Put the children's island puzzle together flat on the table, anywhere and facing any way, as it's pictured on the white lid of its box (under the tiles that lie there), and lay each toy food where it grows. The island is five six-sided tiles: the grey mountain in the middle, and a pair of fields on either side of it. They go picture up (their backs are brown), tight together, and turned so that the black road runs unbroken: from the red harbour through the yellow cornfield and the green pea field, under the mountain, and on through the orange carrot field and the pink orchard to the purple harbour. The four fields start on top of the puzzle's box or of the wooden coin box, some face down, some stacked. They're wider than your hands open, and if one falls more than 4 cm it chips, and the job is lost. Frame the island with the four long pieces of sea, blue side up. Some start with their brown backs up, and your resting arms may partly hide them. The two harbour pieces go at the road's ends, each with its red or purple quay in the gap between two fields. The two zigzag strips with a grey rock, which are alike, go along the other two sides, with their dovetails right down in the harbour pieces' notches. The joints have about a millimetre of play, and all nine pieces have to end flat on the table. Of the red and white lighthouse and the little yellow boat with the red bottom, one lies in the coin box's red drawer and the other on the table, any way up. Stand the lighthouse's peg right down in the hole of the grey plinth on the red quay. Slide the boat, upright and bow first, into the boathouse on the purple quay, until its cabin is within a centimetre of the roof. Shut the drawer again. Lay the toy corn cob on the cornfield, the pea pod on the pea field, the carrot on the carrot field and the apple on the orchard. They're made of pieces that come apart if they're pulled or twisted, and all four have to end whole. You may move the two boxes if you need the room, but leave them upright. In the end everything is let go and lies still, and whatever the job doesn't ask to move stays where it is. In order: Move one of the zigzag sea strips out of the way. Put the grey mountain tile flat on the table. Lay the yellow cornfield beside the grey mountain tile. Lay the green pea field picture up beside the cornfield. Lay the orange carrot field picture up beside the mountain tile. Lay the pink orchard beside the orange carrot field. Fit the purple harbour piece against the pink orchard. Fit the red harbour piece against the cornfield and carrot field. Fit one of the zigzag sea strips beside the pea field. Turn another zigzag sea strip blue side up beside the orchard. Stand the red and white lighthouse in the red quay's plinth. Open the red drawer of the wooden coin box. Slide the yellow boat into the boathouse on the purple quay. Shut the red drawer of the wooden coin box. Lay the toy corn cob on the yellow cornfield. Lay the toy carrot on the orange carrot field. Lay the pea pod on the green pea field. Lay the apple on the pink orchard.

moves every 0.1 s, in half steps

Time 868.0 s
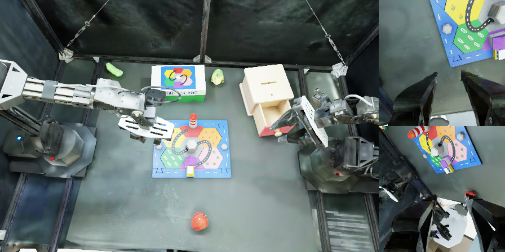C565 R569666317431572506560562449038 L477686318501600499597499476031

R508520506517496485500
R510522505517496485492
R511524509517498483492
R512528507519498481495
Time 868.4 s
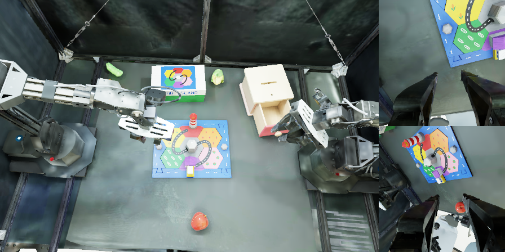C565 R571670318438578512567560455031 L477686318501600499597499476031

R512524507517498483500
R512526505517498483500
R513530509519498481500
R515534509521496479500
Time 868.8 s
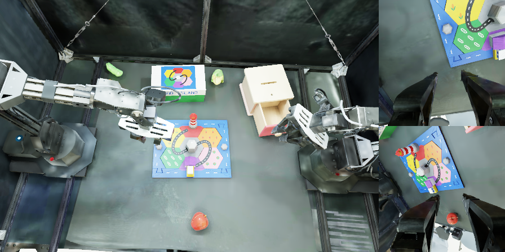C565 R573674319446582519573557462031 L477686318501600499597499476031

R514530507517498483500
R514530507517498481492
R517532509517498481492
R517536511519498479495
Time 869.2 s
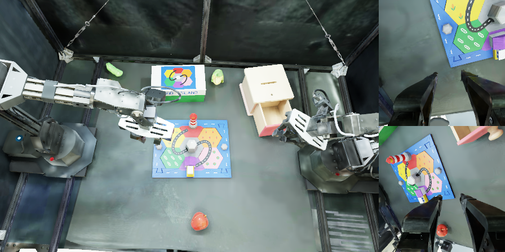C565 R575678321455585526579552467024 L477686318501600499597499476031

R515530509517498483500
R515530509519498481495
R517532509519498481500
R519536511521498479500
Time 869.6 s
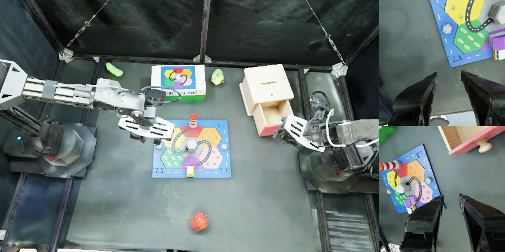C565 R577683322464587534584546472019 L477686318501600499597499476032

R517528509517498483500
R517528511519498481500
R517530511519498481500
R519532511521498479500
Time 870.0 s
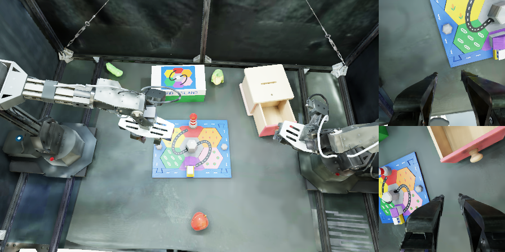C565 R580687323473587542589539477019 L477686318501600499597499476032

R517526511517498483500
R517526511519498483492
R519528513519498483492
R519532511521498481495
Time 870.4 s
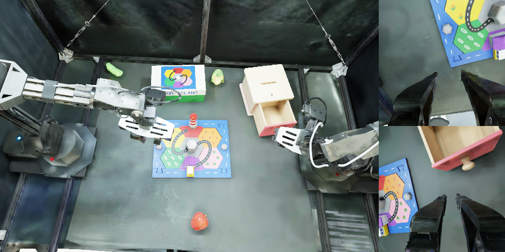C565 R582692324482585550593532480012 L477686318501600499597499476032

R517526511519498483500
R517524511519496483500
R519526513521496481500
R519528513521498481500
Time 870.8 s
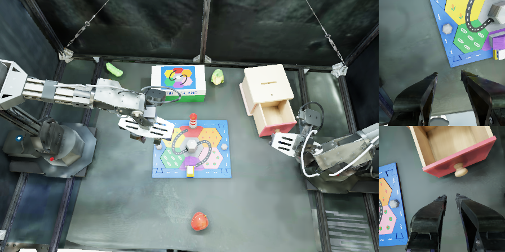C565 R584697325490581558596523484012 L477686318501600499597499476032

R517524511517498485500
R517522513519498485495
R519524515521498483495
R521526515521498481500
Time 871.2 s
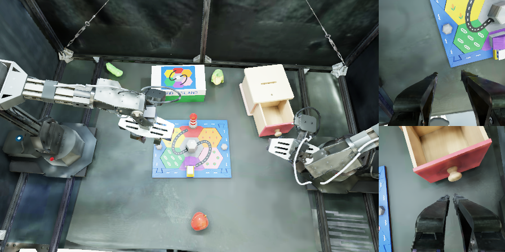C565 R587701327498576565598514486004 L477686318501600499597499476032

R519522511519498483500
R517520515519496483496
R517520521521496483500
R519522525521498481500
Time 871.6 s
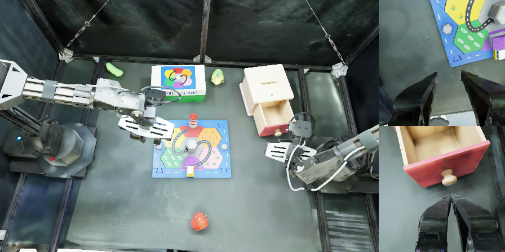C565 R589705329505569572599504488000 L477686318501600499597499476032

R515514519517498487500
R509506526512498493500
R506500532506498498500
R504500540
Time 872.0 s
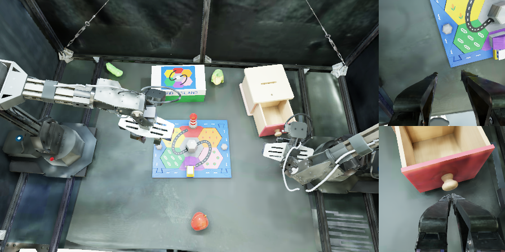C565 R589707332507566575599501489000 L477686318501600499597499476032

R504498544
R506498532
R506496532
R504494534
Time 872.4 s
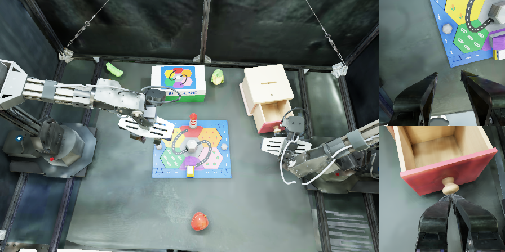C565 R588708336508566575599501489000 L477686318501600499597499476032

R504494540
R504494542
R504494538
R504494538
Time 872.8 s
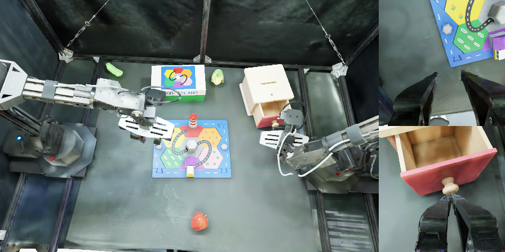C565 R587708342508566575599501489000 L477686318501600499597499476032

R504494538
R504494538
R504494536
R506496534
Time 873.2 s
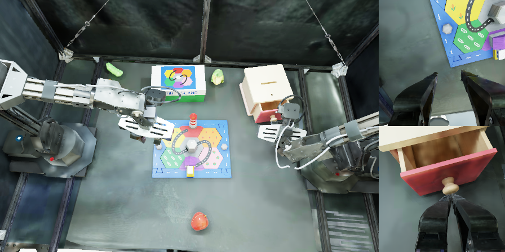C565 R587708347508566575599501489000 L477686318501600499597499476032

R507496528
R507496526
R505494524
R507496524
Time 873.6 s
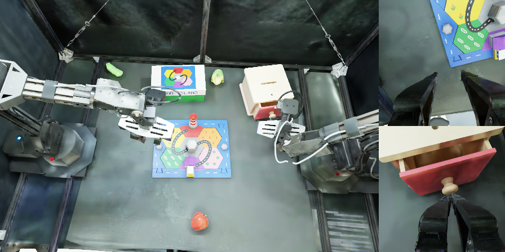C565 R586708351507566575599501489000 L477686318501600499597499476032

R505494522
R505496520
R505496520
R505496518506500500500
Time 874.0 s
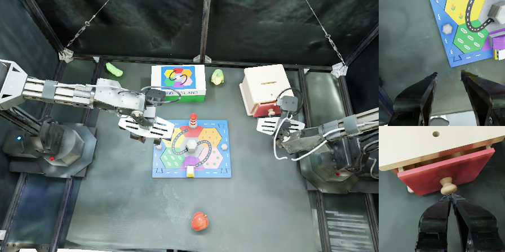C565 R586708354508566575599501489000 L477686318501600499597499476032

R505494516
R503494514
R503494514
R503494516
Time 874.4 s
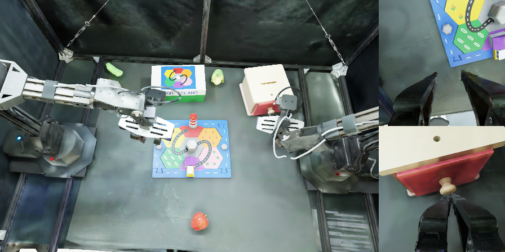C565 R587708355508565575599500490000 L477686318501600499597499476032

R503494514
R501494514
R499494514
R501494514
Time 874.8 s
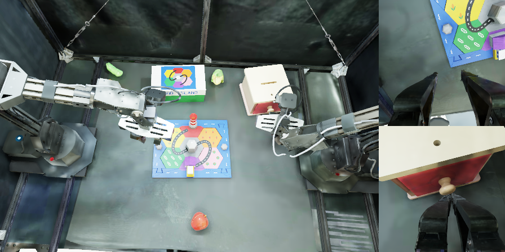C565 R586708357508565575599501489000 L477686318501600499597499476032

R501492514
R501492512
R501494514
R501494512
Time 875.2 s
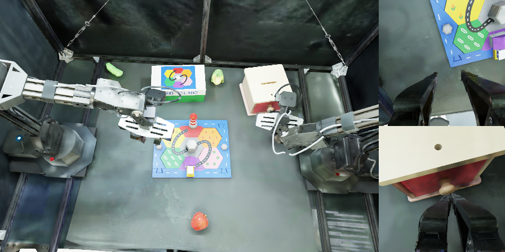C565 R586708358508565575599501489000 L477686318501600499597499476032

R501492510
R500492508
R500492506
R500494506
R500494506
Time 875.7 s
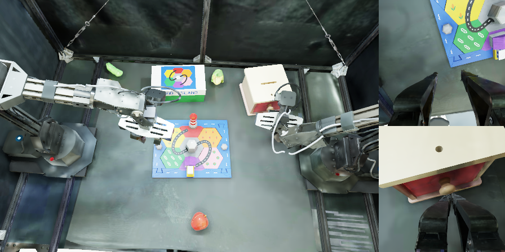C565 R586708358508565575599500489000 L477686318501600499597499476032

R502494504
R502496504
R502496504
R502496502
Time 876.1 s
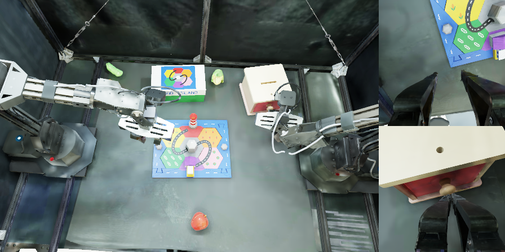C565 R586707359507564576599500490000 L477686318501600499597499476032

hold
hold
hold
hold
R505480476498500500514
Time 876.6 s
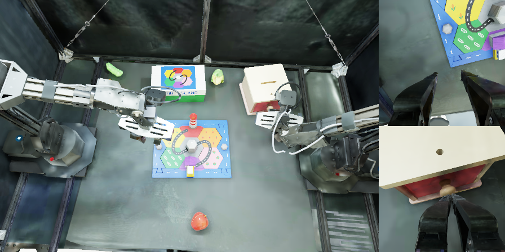C565 R586706359508564576599501489001 L477686318501600499597499476032

R508458454498500500509
R505440448500492496533
R500434454500484494527
R497434472497474488518
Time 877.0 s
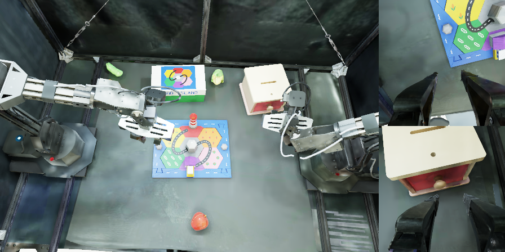C565 R589696352506564577600498494034 L477686318501600499597499476032

R493434484497464484500
R486442497497460482500
R476452503499458484500
R471466512499462486500
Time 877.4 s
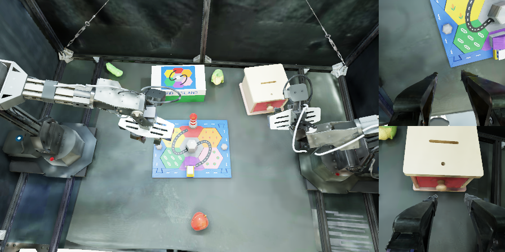C565 R587687352496565576597486517037 L477686318501600499597499476032

R469474518499468488500
R469480520499472488500
R467484520499470490500
R465484522499470490500
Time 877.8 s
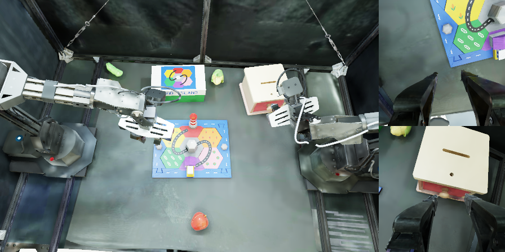C565 R584684356488566574591478534037 L477686318501600499597499476032

R465486522499470490500
R463486522499470490505
R463488522499470490505
R463490522499472490500
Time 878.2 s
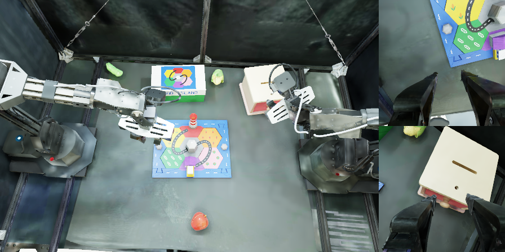C565 R580683360481568571582471550041 L477686318501600499597499476032

R463492522497472490500
R461494520497470490500
R461494522497472490500
R461496522497472490500
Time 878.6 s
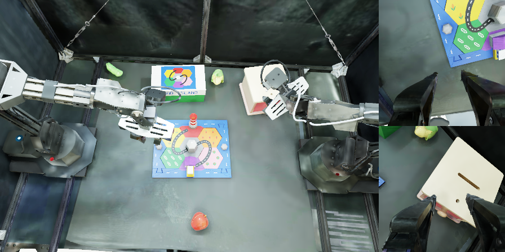C565 R576682364475570567570465563041 L477686318501600499597499476032

R461494522497472490500
R461494522497472490500
R461494522498472492500
R459494522498470492500
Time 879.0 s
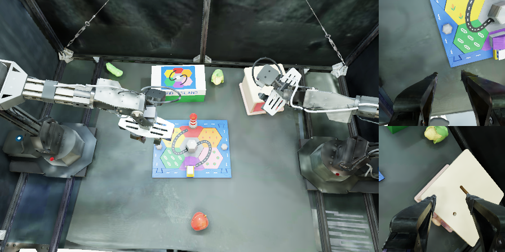C565 R572682368471573561554460574041 L477686318501600499597499476032

R461494522498472492500
R461494522498472492505
R459494522498472492505
R459494524498474494500
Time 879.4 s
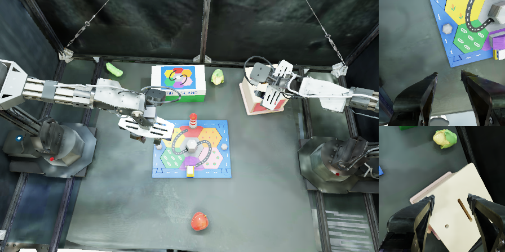C565 R567682372467577555537457583045 L477686318501600499597499476032

R461494524498474494500
R461492524498474494500
R459492524498474494500
R459492526498474494500
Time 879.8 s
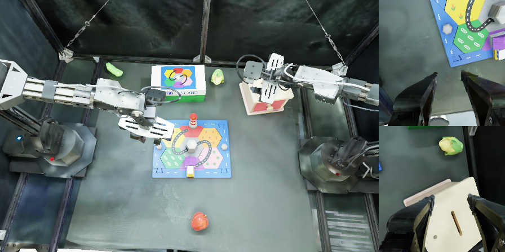C565 R563682376464580548518456588045 L477686318501600499597499476032

R459492526498474494500
R463494526498474494500
R461492526498474494500
R461492526498474494500
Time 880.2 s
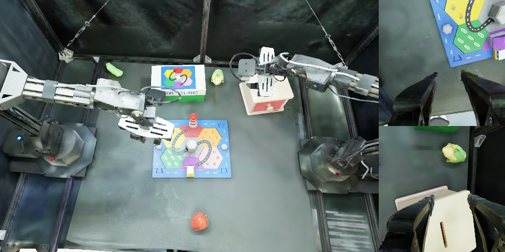C565 R559683380463584540499456590045 L477686318501600499597499476032

R461492526498476494500
R463494526500476494505
R461492526500474494505
R463492526500474492500
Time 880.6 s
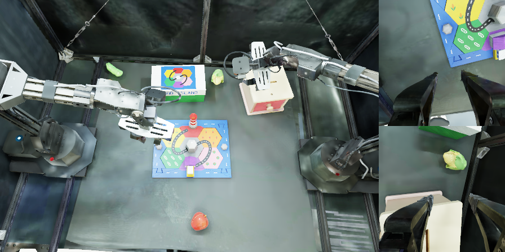C565 R555683384464587534481458589050 L477686318501600499597499476032

R463494526500474492500
R461492526500474492500
R461492526498474494500
R463494526498474494500
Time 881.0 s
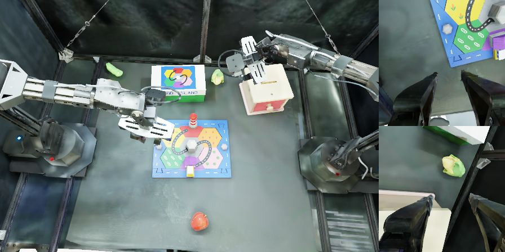C565 R551684388466590526463461585050 L477686318501600499597499476032

R465494528500474494500
R463494526500474492500
R463494526500474492500
R463496526500472492500
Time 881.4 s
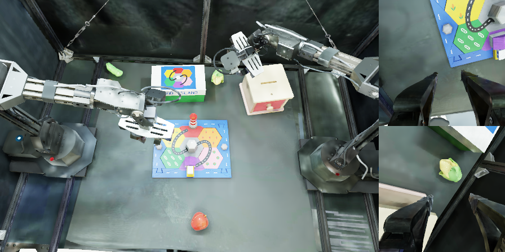C565 R547685393470593520447466577050 L477686318501600499597499476032

R463496526500472494500
R465496524500474494506
R465498524500474494506
R465500524500472494500
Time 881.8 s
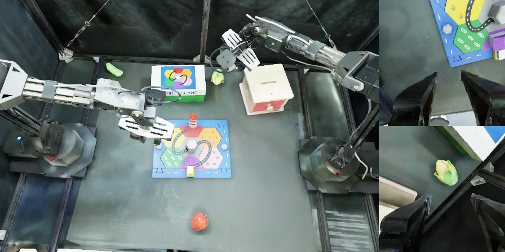C565 R543687397474596514432472568055 L477686318501600499597499476032

R467502522500472492500
R467506520500472492500
R469508520502472492500
R473510515502472494500
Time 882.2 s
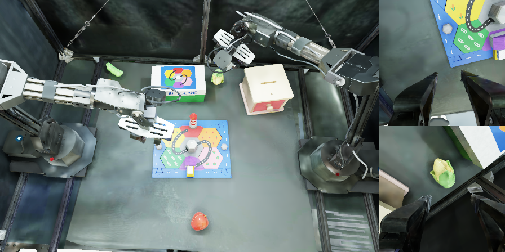C565 R541691400480598508420479556055 L477686318501600499597499476032

R476510509502474494500
R478508505502476496500
R478506503502480498500
R480506501502480498500
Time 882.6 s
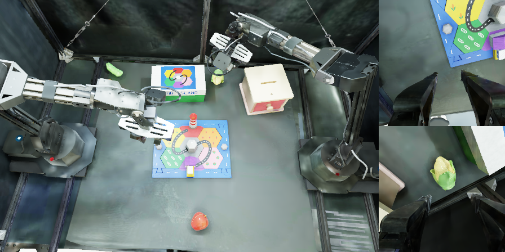C565 R540695402484599506412484545055 L477686318501600499597499476032

R480504501502482498500
R482504499502482498500
R480502497502482498500
R480500495502484500500
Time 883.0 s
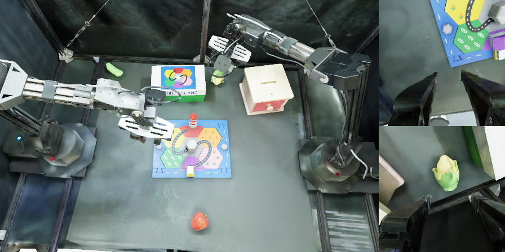C565 R540698403488599504408488538055 L477686318501600499597499476032

R478498493502484500500
R476496493502486502500
R478496493500488502505
R478496491500488502505
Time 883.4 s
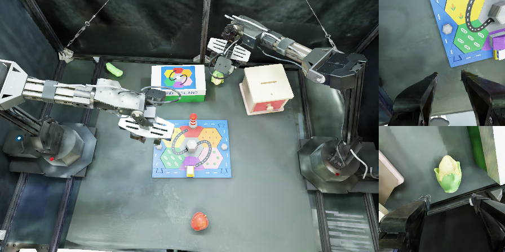C565 R541700403491600503406490533058 L477686318501600499597499476032

R478496493502488502500
R478494493502488502500
R478494493502488502500
R478494493502486502500
